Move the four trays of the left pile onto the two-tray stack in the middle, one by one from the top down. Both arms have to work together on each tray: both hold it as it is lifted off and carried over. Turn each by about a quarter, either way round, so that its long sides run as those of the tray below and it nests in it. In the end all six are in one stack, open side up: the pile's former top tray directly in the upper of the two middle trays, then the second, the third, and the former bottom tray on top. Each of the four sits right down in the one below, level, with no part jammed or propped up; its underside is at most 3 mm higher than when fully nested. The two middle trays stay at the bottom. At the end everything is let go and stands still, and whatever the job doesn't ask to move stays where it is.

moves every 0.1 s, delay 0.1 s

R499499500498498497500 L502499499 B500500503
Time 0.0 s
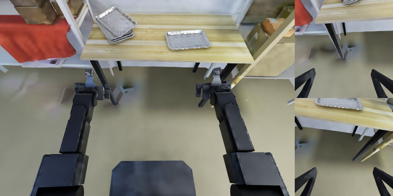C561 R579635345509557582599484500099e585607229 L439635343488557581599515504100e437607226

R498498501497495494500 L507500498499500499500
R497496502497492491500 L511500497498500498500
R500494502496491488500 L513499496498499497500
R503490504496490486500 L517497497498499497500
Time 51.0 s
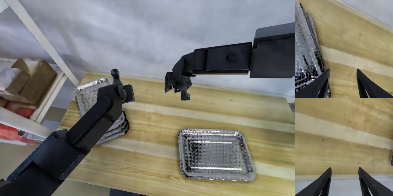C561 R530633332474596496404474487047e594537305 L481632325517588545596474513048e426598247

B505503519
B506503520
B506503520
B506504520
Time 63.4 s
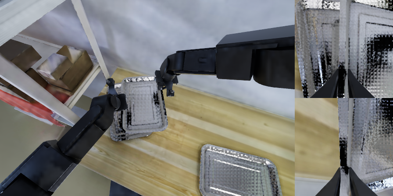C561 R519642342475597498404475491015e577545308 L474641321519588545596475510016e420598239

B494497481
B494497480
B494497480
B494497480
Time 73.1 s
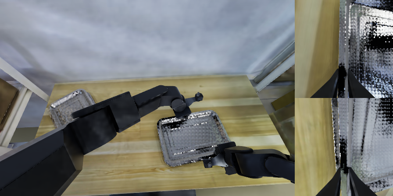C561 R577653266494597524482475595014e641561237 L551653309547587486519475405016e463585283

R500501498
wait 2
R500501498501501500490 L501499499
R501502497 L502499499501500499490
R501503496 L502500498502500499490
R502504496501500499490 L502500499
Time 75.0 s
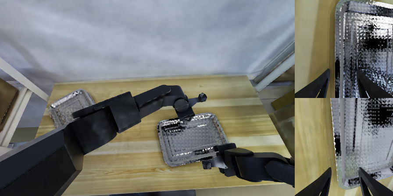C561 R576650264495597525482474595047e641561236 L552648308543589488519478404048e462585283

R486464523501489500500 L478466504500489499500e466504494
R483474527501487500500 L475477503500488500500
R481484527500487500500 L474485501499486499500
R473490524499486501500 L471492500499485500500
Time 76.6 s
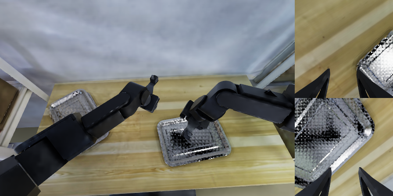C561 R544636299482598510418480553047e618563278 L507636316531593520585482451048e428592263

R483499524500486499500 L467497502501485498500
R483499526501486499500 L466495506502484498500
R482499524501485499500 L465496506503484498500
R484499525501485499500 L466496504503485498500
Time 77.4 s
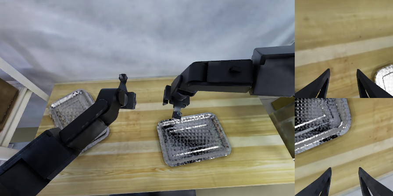C561 R526635316475597500404475512047e598547300 L483636319523591535597480490048e419594249

R494500518501492499500 L477496502502491498500
R496500515501493499500 L480497501502492498500
R497500514502494499500 L483496501502493498500
R497499512501495499500 L484497500501494498500
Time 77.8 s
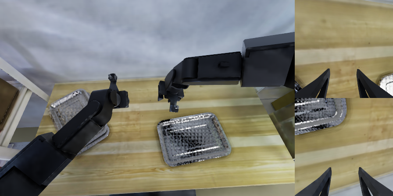C561 R521635322474597498403474499047e591543304 L475636321520589541597478501048e417595244

R497499509501496499500 L486497500501495498500
R499499509502497499500 L488497500501495498500
R498499508501497500500 L488497500501496499500
R498498508500496499500 L489497500501496499500
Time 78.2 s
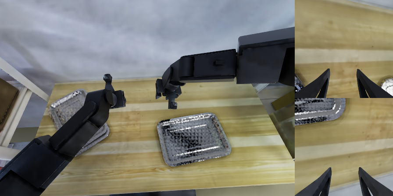C561 R519635325474596497404473494047e587542306 L472636321519588543597476507048e416595242

R498498509501496499500 L488496500501496498500
R498498508502497500500 L489497499500497498500
R502499504 L491497499
R504500503 L494497499
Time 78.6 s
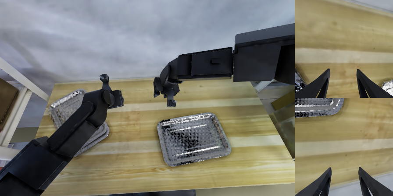C561 R517635327473596496404473489047e585541307 L469636321518588544596475510048e416595240

R503499502 L495497499
R503499502 L495497499
R503499502 L496498499
R502498502 L499499499
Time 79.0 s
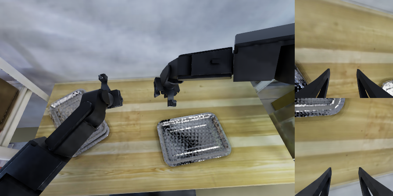C561 R518635327473596496404473489047e585541307 L468635321518588544596475511048e415595240

R502499501
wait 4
B500500506
B501501511
B502502516
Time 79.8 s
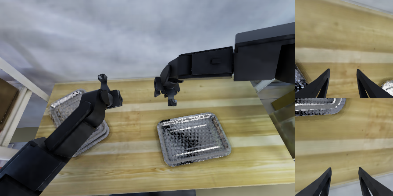C561 R518635327474596497404473489047e585541307 L468635321518588544596474511048e415595240

B503502519
B505503520
B505504520
B506505519
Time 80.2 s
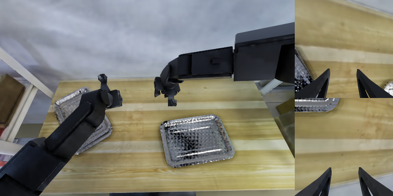C561 R518635327474596497404473489047e585541307 L468635321518588544596474511048e415595240

B506505519
B506504519
B506504519
B506504520
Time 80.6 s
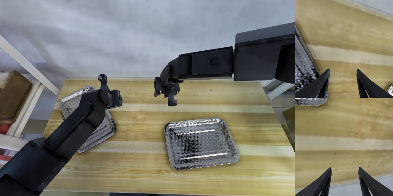C561 R518635327474596497404473489047e585541307 L468635321518588544596474511048e415595240

B506505520
B506505520
B505505520
B505504519
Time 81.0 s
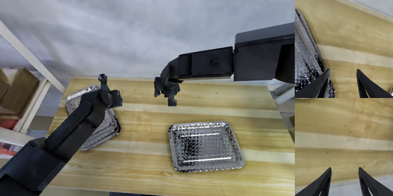C561 R518635327474596497404473489047e585541307 L468635321518588544596474511048e415595240

B505504519
B506504519
B506504519
B506504520
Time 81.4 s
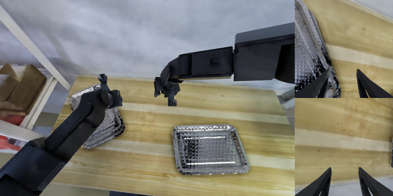C561 R518635327474596497404473489047e585541307 L468635321518588544596474511048e415595240

B506504520
B506504520
B506505519
B506505519
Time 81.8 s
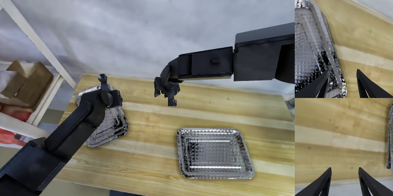C561 R518635327474596497404473489047e585541307 L468635321518588544596474511048e415595240

B506505519
B506504519
B506504520
B506504520
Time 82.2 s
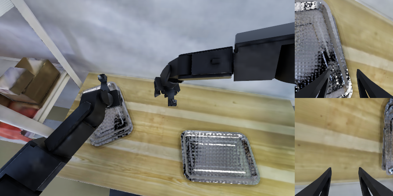C561 R518635327474596497404473489047e585541307 L468635321518588544596474511048e415595240

B506504519
B506504519
B506504519
B506504520
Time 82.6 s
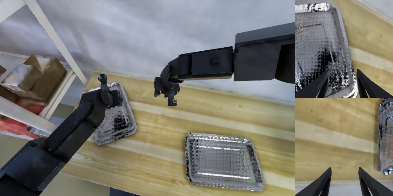C561 R518635327474596497404473489047e585541307 L468635321518588544596474511048e415595240

B505504520
B505504520
B506504520
B506504519
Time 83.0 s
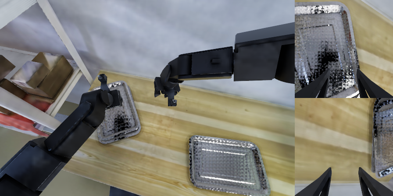C561 R518635327474596497404473489047e585541307 L468635321518588544596474511048e415595240

B506504519
B506504519
B506504519
B506504520
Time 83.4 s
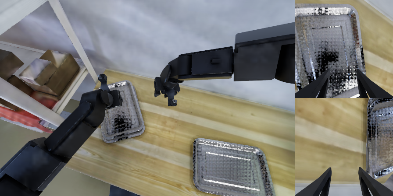C561 R518635327474596497404473489047e585541307 L468635321518588544596474511048e415595240

B506504520
B506504520
B506504520
B506504519
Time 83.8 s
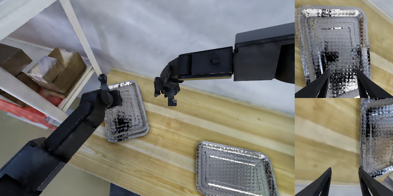C561 R518635327474596497404473489047e585541307 L468635321518588544596474511048e415595240

B506504519
B506504519
B506504519
B506504519
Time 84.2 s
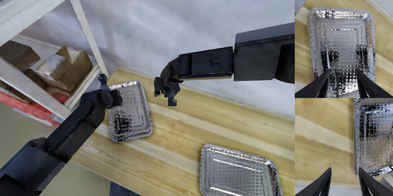C561 R518635327474596497404473489047e585541307 L468635321518588544596474511048e415595240

B506504520
B506504520
B506504520
B506504520
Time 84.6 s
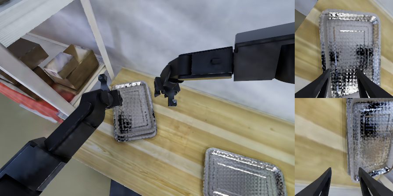C561 R518635327474596497404473489047e585541307 L468635321518588544596474511048e415595240

B506504519
B505503514
B504502508
hold
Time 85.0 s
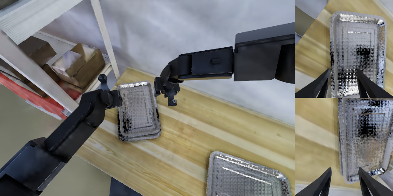C561 R518635327474596497404473489047e585541307 L468635321518588544596474511048e415595240

hold
hold
hold
R496502509 L499503499501499501500
R492506518501499500500 L500507498503498501500
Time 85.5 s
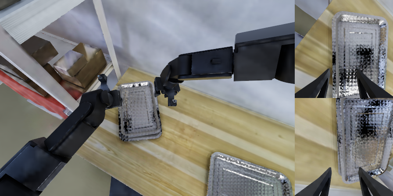C561 R518635327473596496404473489047e584541307 L468635321518588545596474511048e415595239

R489511530504499499500 L501514495503498500500
R486514532504499499500 L501518493502498501500
R491512522 L502514495
R495520515501500498500 L503518497500499500500
